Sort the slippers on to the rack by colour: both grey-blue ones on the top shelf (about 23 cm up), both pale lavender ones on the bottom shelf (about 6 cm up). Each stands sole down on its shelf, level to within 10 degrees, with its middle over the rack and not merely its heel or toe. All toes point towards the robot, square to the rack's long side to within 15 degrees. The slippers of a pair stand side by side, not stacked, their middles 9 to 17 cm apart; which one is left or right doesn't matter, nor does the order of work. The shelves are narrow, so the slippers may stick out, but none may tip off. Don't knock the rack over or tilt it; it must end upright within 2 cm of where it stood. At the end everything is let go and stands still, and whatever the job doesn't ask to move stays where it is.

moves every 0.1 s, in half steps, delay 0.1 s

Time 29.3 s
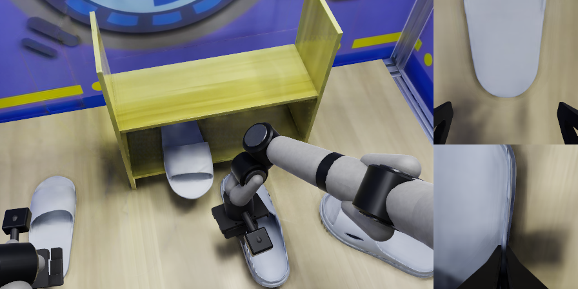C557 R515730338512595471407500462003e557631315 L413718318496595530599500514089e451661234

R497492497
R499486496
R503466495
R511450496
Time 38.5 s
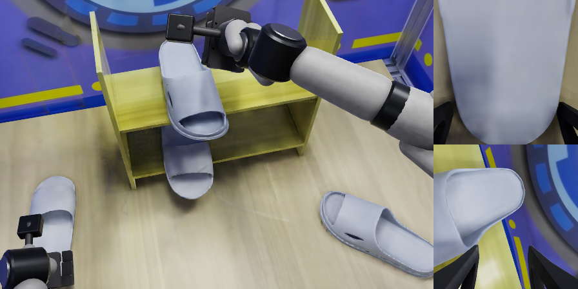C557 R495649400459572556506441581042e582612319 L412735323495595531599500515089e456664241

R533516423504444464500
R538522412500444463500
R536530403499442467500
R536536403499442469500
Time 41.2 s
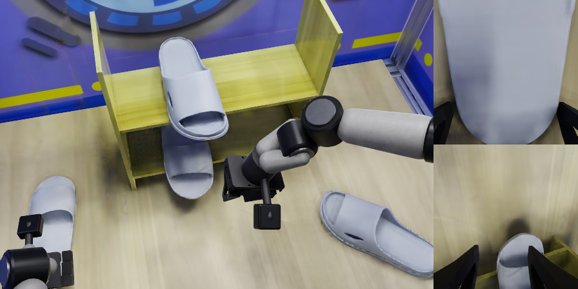C557 R508696347465593494408464485042e594610314 L412735323495595531599500515082e456664241

L502500500500500500460
L500500500500500500460
L500500500500500500460
L500500500500500500460
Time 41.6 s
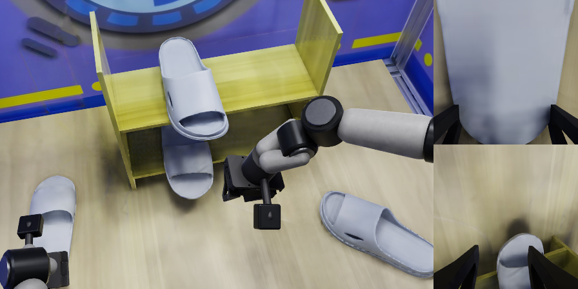C557 R508696347465593494408464485042e594610314 L412735323495595531599500515070e456664241

L500484500
L500468498
L501438494
L501420488
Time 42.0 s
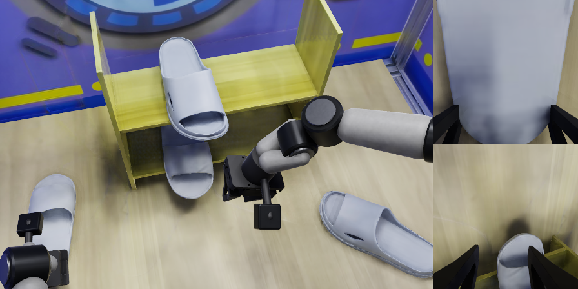C557 R508696347465593494408464485042e594610314 L413731323495595530599501515070e455664240

L499432487
L499456487
L505484489
L501496494
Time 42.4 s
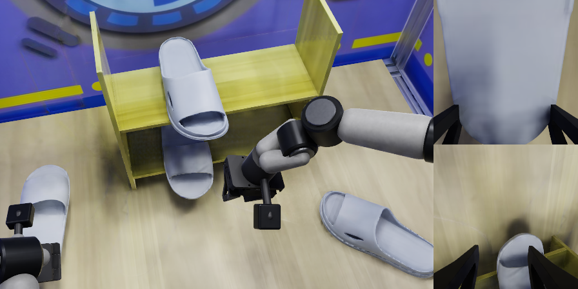C557 R508696347465593494408464485042e594610314 L413719321494595531599501515070e452662237

hold
hold
L505496497501506496490
L508496493499514496490
L515492487495532497490
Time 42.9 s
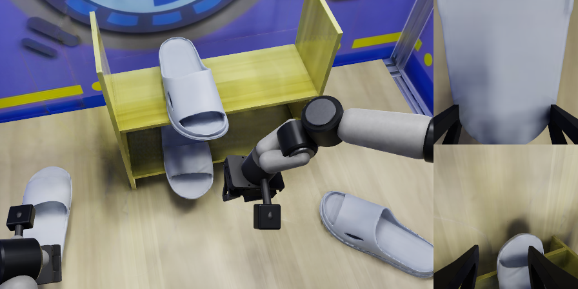C557 R508696347465593494408464485042e594610314 L414719320496595530599500513070e450661235

L526488483495548497490
L537486482495560497490
L540490478493562494490
L549488484493564492490
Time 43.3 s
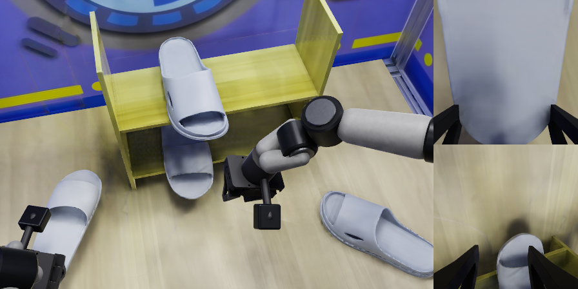C557 R508696347465593494408464485042e594610314 L419716318509596527598497479070e440652228

L552484489497564493490
L564482500500564490490
L569484505501562488490
L580488520504562491490
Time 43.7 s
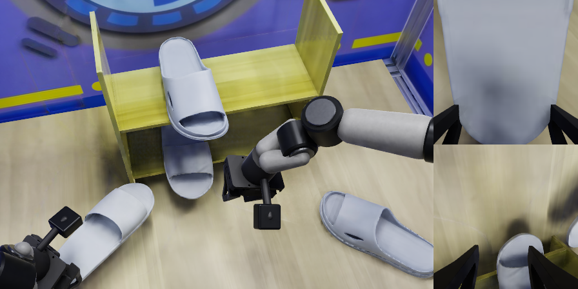C557 R508696347465593494408464485042e594610314 L428714317523595520581493442070e433643225

L591492533508562493490
L590518530508562500490
L583542525509562504490
L577556532507552506490
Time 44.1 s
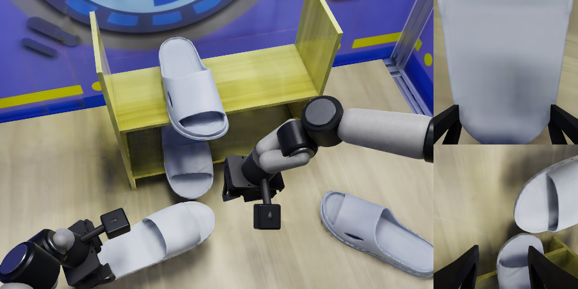C557 R508696347465593494408464485042e594610314 L447715321534594510547493412070e430639230

L572556543507546506490
L557532582509534506490
L550514607505524503490
L538510607506514501490
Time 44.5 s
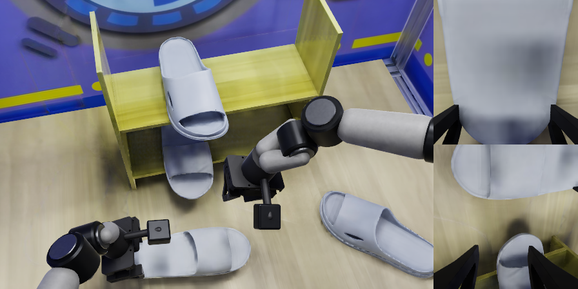C557 R508696347465593494408464485042e594610314 L462729330531595501514497401070e437647244

L529518589504510499490
L518526547
L512528519
L509514506
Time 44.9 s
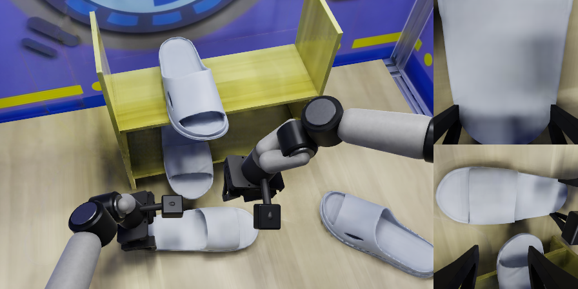C557 R508696347465593494408464485042e594610314 L466732344531595501509498400070e445651258

L505502505
hold
hold
hold
R508516502500500500540 L502498502502500500521
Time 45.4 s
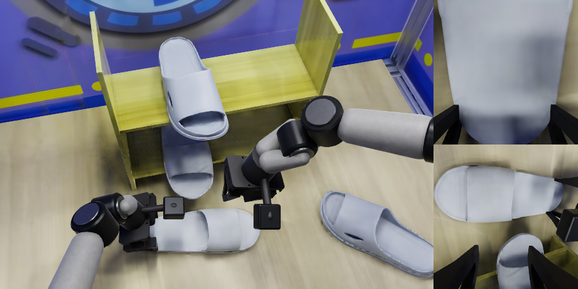C557 R508696347465593494408464485042e594611314 L466734344531595500508498400070e446651259

R514534503500500500540 L502498502502500500521
R510558500500500500534 L500500500500500500518
R502572498500502500515 L498502498
R489560493498500502506 L497490497
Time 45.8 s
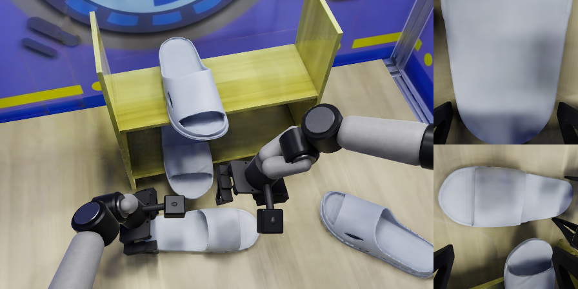C557 R510703347465593495408465484086e593614314 L467734344531595502508499400089e446651259

R485544495 L492478498
R487520501 L482446496
R494506501 L471424493
L450404493
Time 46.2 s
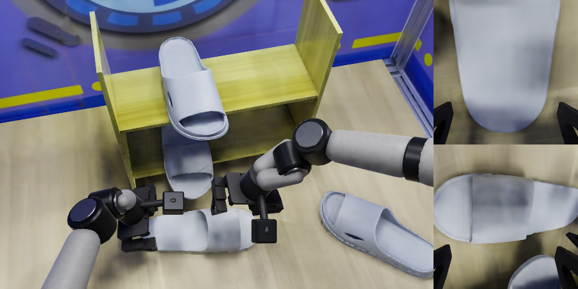C557 R508711346464593494408464484089e589619314 L466727344532595502507499400089e443649257

L433398489
L429410486
L434428485
L456456486
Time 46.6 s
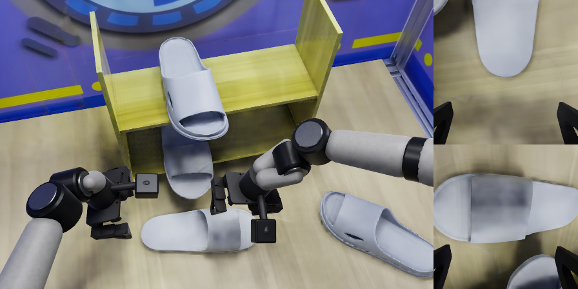C557 R508711346464593494408464484089e589619314 L455708343532595502508500400089e434641252

L470472489
L489486493
L498492498e494488501
L498498498e494490501
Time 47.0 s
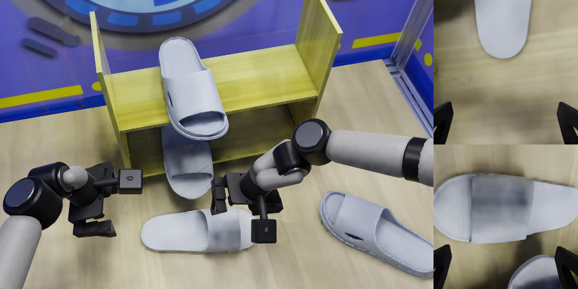C557 R508711346464593494408464484089e589619314 L450703342531595502508499400089e431637251

hold
hold
hold
hold
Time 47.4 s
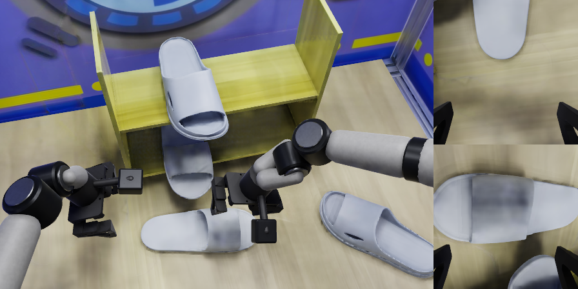C557 R508711346464593494408464484089e589619314 L450703342531595501508499400089e430636251

hold
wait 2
R498510498500502500500
R495520495
R486544489500504500500
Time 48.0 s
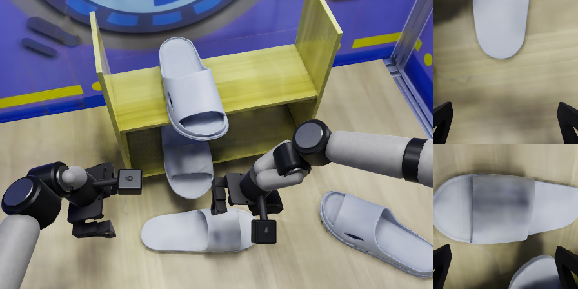C557 R508712346464593494408464485089e589621314 L450703341532595501508499400089e430636251

R478562487502504500500
R474564486
R474556488
R476534497
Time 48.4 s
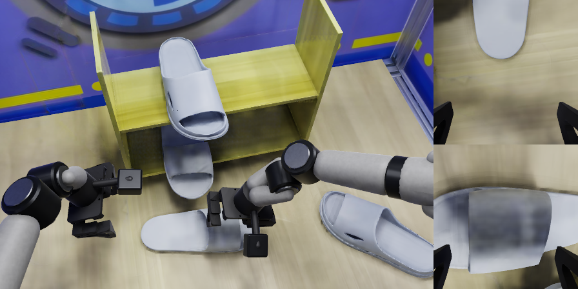C557 R505724345465593496408464486089e584627313 L450703341532595501508499400089e430636251

R480520496
R490508498
R496504499
hold
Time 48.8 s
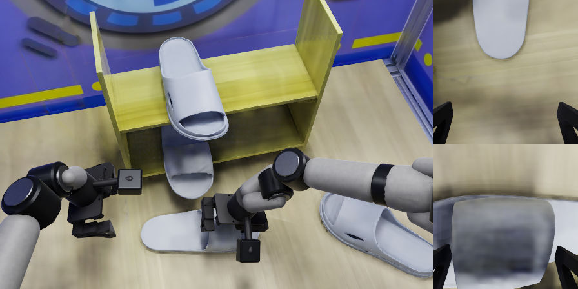C557 R503728344464593495408464486089e581630312 L450703341532595501508499400089e430636251

hold
hold
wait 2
R500498500500500500460
R500498500500500500460
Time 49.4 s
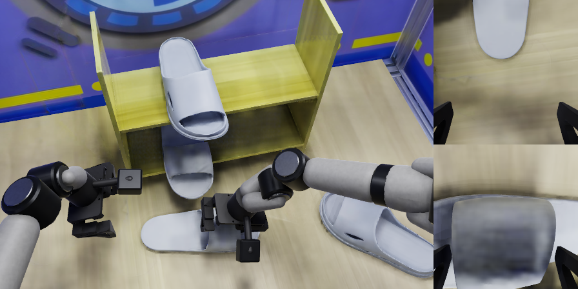C557 R503728344464593496408464486082e581631312 L450703341532595501508499400089e430636251

R500498500500502500460
R502500500500502500460
R500500500500500500460
R500500498498500500460
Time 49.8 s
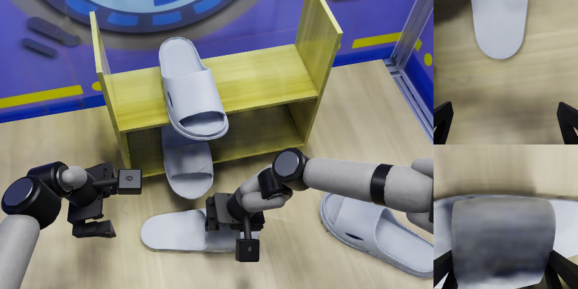C557 R502728345464593496408464487067e581631312 L450703341532595501508499400089e430636251

R501482494
R502464492
R509438477
R518420465
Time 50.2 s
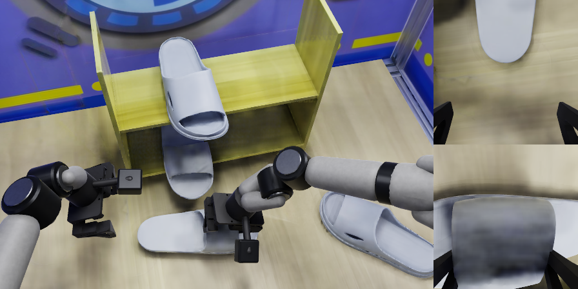C557 R501723342463593494408462487067e584628312 L450703341532595501508499400089e430636251

R520438467
R518462482
R514486493
R507496495
